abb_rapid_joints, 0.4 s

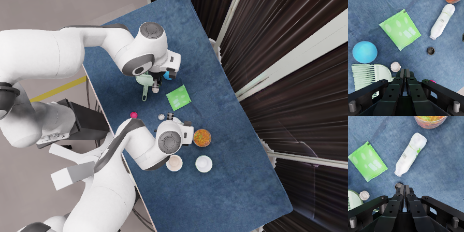R joints 12 11 16 -139 16 157 0, 459 12 121, 6 21 -98, -51 -83 -21, 1. L joints 4 7 -6 -133 -17 133 -2, 494 193 160, -9 -22 -97, -53 -82 24, 1. Camera 453 -58 1165, 4 9 -99, 91 -41 0
T_ROB_R: MoveAbsJ [12.2,10.8,15.9,-139.0,15.8,157.4,-0.5], vmax, fine, tool0;
T_ROB_R: g_MoveTo 1.2;
T_ROB_L: MoveAbsJ [3.8,6.8,-6.0,-132.6,-17.3,133.2,-2.1], vmax, fine, tool0;
T_ROB_L: g_MoveTo 1.2;

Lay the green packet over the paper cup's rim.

T_ROB_R: MoveAbsJ [9.8,19.1,20.9,-133.2,18.3,160.3,-16.5], vmax, fine, tool0;
T_ROB_R: g_MoveTo 0.1;
T_ROB_L: MoveAbsJ [3.0,17.5,-6.0,-125.1,-22.7,137.5,-13.0], vmax, fine, tool0;
T_ROB_L: g_MoveTo 0.1;
